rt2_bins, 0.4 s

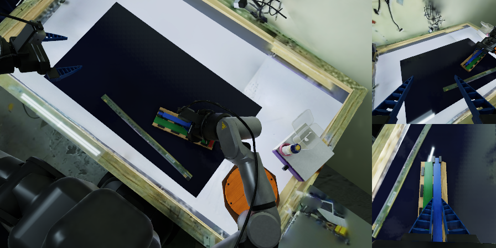R 416 13 40, -13 53 -84, 97 25 0, 18. L 339 404 261, 75 -33 -57, -41 -91 -1, 101. Camera 249 -66 927, 18 9 -98, 60 -80 4

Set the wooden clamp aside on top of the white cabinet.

0 129 124 143 128 128 127 255 128 128 128 128 128 128 0
